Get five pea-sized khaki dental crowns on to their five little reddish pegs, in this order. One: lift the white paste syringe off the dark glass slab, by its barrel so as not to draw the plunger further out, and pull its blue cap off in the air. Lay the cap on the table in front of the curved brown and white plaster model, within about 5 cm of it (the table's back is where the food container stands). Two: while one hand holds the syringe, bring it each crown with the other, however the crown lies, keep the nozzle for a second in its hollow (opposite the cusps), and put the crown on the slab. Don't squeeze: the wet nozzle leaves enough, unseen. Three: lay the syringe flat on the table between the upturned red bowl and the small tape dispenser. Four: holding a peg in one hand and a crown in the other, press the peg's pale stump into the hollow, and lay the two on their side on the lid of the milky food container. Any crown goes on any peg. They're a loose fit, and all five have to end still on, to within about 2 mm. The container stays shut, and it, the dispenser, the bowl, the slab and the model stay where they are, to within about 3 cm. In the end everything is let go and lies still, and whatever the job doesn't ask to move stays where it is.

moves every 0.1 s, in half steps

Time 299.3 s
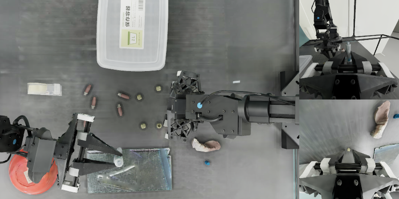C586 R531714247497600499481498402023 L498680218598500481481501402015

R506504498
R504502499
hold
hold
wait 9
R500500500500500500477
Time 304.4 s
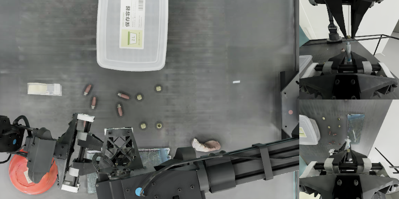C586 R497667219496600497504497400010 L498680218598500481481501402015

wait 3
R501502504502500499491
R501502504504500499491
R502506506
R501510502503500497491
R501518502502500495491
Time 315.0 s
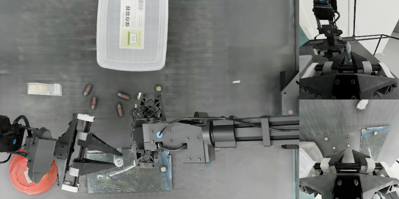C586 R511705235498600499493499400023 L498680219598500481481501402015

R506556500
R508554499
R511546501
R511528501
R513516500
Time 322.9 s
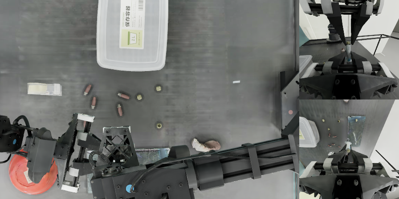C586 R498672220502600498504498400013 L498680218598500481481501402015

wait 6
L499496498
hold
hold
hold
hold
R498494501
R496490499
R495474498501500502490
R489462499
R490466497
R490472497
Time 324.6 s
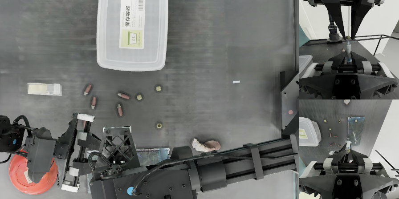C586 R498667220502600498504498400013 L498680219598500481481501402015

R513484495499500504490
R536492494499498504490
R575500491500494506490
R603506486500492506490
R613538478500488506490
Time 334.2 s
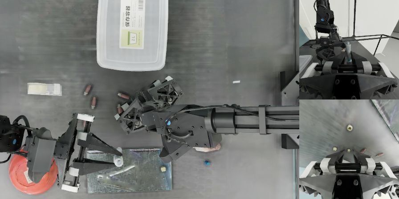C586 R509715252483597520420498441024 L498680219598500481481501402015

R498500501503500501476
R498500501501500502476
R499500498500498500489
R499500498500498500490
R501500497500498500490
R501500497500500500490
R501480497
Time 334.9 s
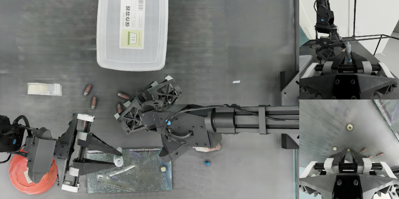C586 R509715252483596520419498441010 L498680219598500481481501402015

R501458497503502501490
R491406480504488501490
R476360462503472503490
R461324424499444504490
R454310397498424505490
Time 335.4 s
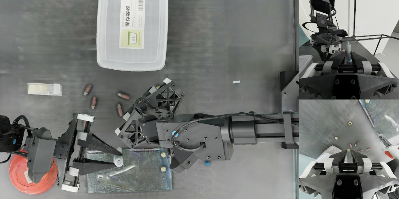C586 R507694246482597518435502424010 L498680219598500481481501402015

R448316380494410506490
R450324373491402505490
R455362387492412507490
R462396403491424510490
R474446437494452508490
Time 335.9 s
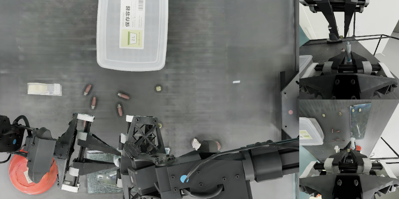C586 R499667224474597499497498400010 L498680219598500481481501402015

R485484463498476505490
R492504482499492503490
R492506488
R494502489
R497500491
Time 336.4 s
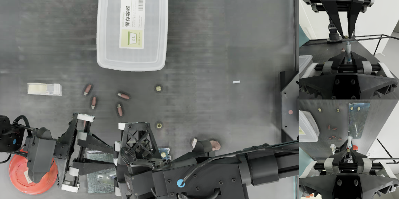C586 R498667222473596497503497400010 L498680219598500481481501402015

R499498492
R499496492
R500498494
R498496494
hold
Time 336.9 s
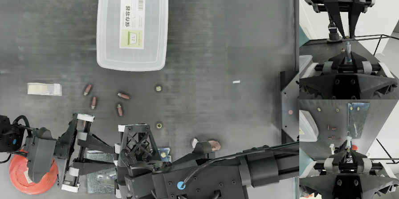C586 R498667221473596496504497400010 L498680219598500481481501402015

R497496499
R498496501
hold
hold
R498496501
R499496498
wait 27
R498502501
R494502500501500502491
R494506500
R494510502500500500491
R498516501501500496491
R498524501500500494491
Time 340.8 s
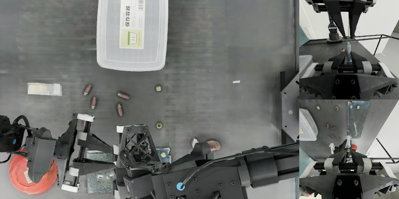C586 R497668220472596496504497400010 L498680219598500481481501402015

R498524501
R497522503501500496491
R497520503
R499518503
R499514503
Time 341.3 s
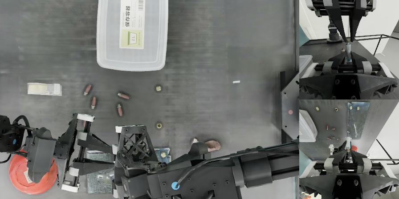C586 R497670220474596496504497400010 L498680219598500481481501402015

R499512503
R499512504
R501512502
R499508504
R501506502
R501506502
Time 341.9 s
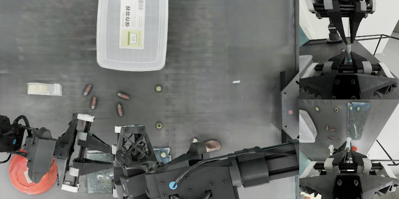C586 R497671220475597496504497400010 L498680219598500481481501402015

hold
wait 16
R500490500
R497484499501500502491
R493464498499500504491
R490448497498500507491
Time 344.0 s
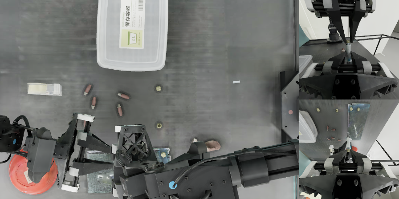C586 R497670220476597497504497400010 L498680219598500481481501402015

R492448496498500507491
R492452496498500507491
R514460485500496506491
R535468471500492506491
R573488443500484506491
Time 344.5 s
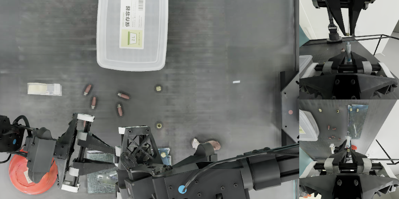C586 R500665219475597496506498400010 L498680219598500481481501402015

R603506418501478504491
R617538409501472504491
R617568411501470504491
R587600434499476503491
R557616455499482503491
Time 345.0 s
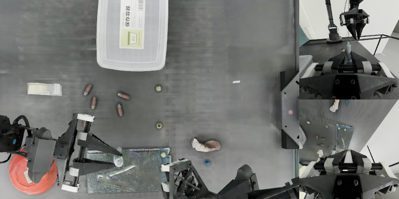C586 R522679203474596492524499403010 L498680219598500481481501402015

R529628479499490503491
R513638489
R508632491499498498491
R508622491
R508592491499496498491
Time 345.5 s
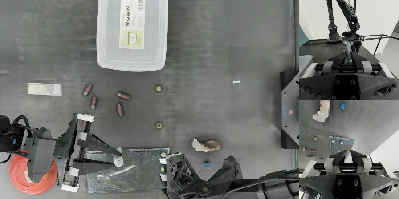C586 R524706202474596491526498404010 L498680219598500481481501402015

R506566492
R507538496
R505518496
R507508496
R506506498
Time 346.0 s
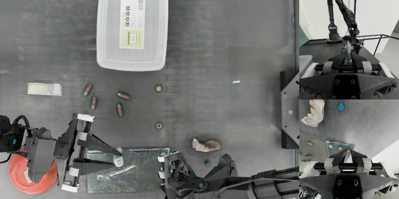C586 R524712202474596490527498404010 L498680219598500481481501402015

R504504494
R505506496
R506504498
R505504496
R503502497
R502500495
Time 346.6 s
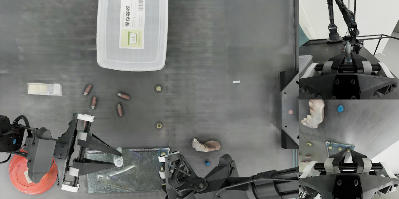C586 R524713201474596491527498404010 L498680219598500481481501402015

hold
hold
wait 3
R500500500499500498515
R500498500499500498515
R498498501498502501511
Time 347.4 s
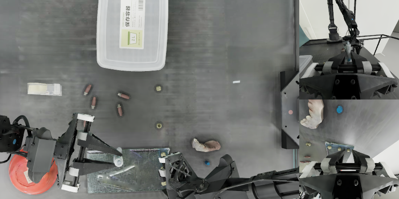C586 R525713201475596490528498404022 L498680219598500481481501402015

hold
hold
hold
hold
R499478503
R500458500
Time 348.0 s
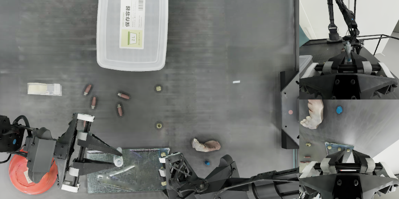C586 R525712201475596490527497404023 L498680219598500481481501402015

R495430521501514502500
R489410542501526502500
R484428588501556502500
R479452624501578502500
R480476657501596502500
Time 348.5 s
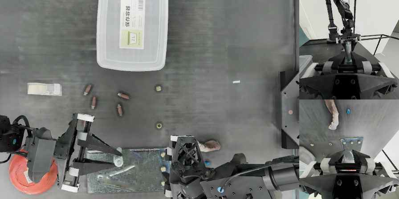C586 R524701217475597500489497401023 L498680219598500481481501402015

R486490676502606499500
R486490676503606503500
R490492668506604504500
R490492637506584504500
R489494610506566504500
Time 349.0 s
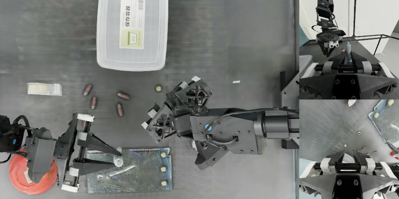C586 R522700252482597519423498437023 L498680219598500481481501402015

R490506563503536503500
R489516529501514502500
R490518508
R491516503
R492510501
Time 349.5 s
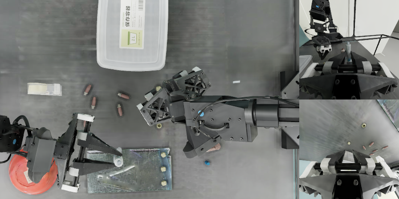C586 R521703257484596521417498445023 L498680219598500481481501402014

R494506502
R497502503
hold
R497500503
hold
R497498503
R496498501
hold
R494496502
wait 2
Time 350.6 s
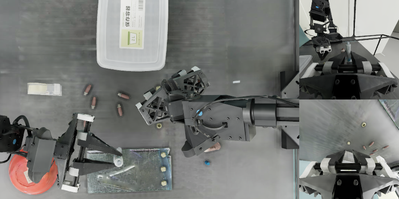C586 R520703257484596521416498445023 L498680219598500481481501402015

hold
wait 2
R500512500
R497524499
R499542498
R504556499
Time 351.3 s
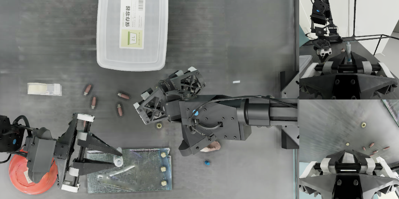C586 R519707258483596522416497445023 L498680219598500481481501402015

R508554499
R513548500
R510528499
R513516500
R513510500
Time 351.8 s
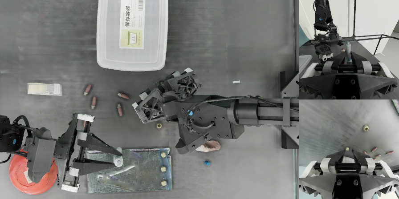C586 R518713258482596522416497445023 L498680219598500481481501402014

R515510499
R512508498
R512508498
R508506499
R506504500
R504502499
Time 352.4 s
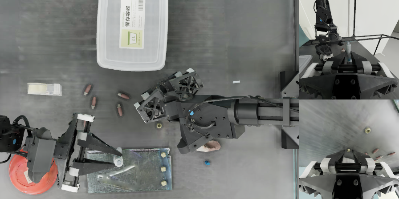C586 R520714258484596522416498445023 L498680219598500481481501402015

hold
hold
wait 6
R497500499500500500477
R500500500500500500477
R498500501500500500488
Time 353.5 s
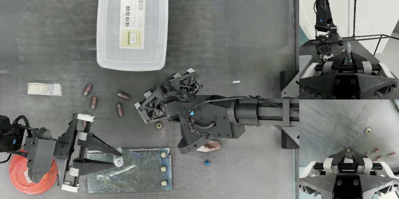C586 R520715258484596522416498445013 L498680219598500481481501402014

R497498499498500501488
R500498500498500501488
R500476500501500502490
R498454501503502501490
R485406482505488502490
R467366459506472504490
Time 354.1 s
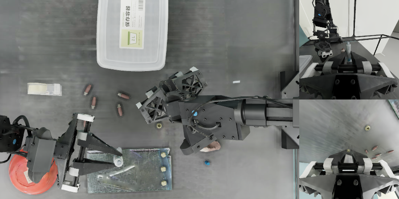C586 R520706257485596523418501443013 L498680219598500481481501402015

R438332418501444504490
R425320386498422501490
R415322371494408502490
R412330361493400504490
R420366373492408507490
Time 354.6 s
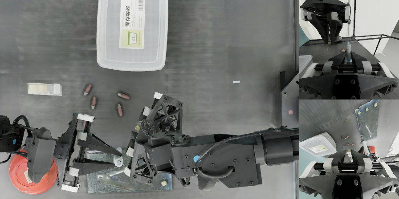C586 R505672234475596509470501405013 L498680219598500481481501402015

R431410386491416505490
R452456421493444504490
R469486453495470504490
R483504474497486503490
R490508484499494503490
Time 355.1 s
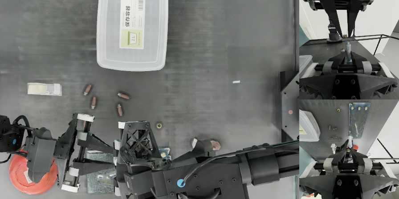C586 R498667222473596497502498400013 L498680219598500481481501402015

R494504489
R497498491
R499496490
R499498492
R499498492
R499494490
R499496492
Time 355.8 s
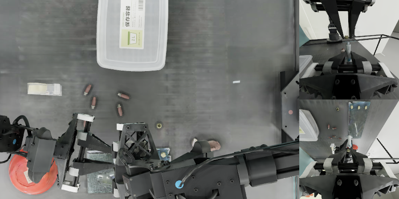C586 R497667221473596497503498400012 L498680219598500481481501402015

R498498494
R497494499
R498496501
R498496501
R497494499
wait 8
R500500500
R501502496497500499490
R501506496
R501512497
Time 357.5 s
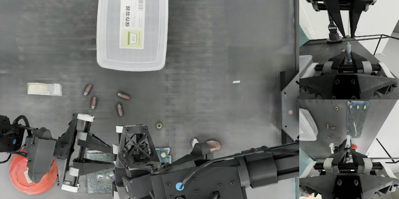C586 R497667220472596496504497400012 L498680219598500481481501402014

R500516500501500496490
R503522501502500493490
R503528501502500493490
R503522501502500493490
R503522503502500493490
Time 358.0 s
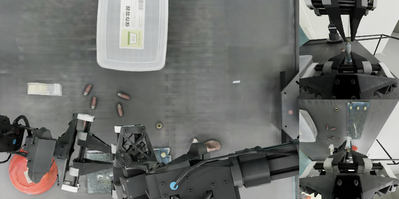C586 R497670220475597496504497400012 L498680219598500481481501402014

R501516502
R501512502
R501508502
R500506500
R500508500
R501506502
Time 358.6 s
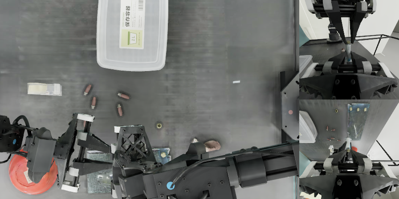C586 R497671220476597496504497400012 L498680219598500481481501402014

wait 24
R498492501
R497484499499500503490
R493464498498500507490
R491450499498500507490
R493446498498500507490
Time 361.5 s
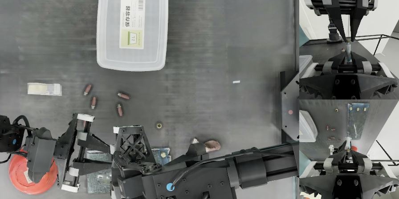C586 R497669220476597497504497400012 L498680219598500481481501402014

R496450499498500507490
R518462492500498506490
R540468486501498508490
R576488476502494506490
R600504464502490506490
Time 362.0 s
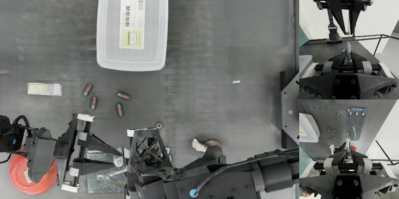C586 R505666218474597497506499400012 L498680219598500481481501402014

R596538465502488506490
R583568469502488506490
R549604483499492503490
R523620494
R509634497
